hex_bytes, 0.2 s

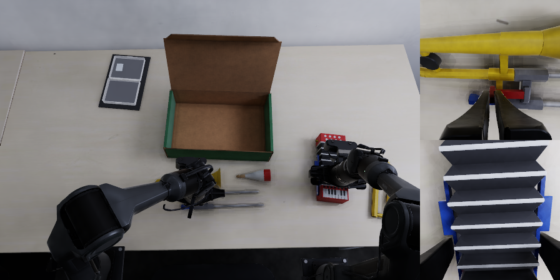R 348 888 242, 1 100 8, 99 0 -11, 99. L -59 877 185, -12 99 -1, 99 12 3, 6. Camera 911, -1 92 39, 100 1 0

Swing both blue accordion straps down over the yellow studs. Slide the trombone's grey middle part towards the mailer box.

80080080080080080000E8047FE7FE800800800FFF
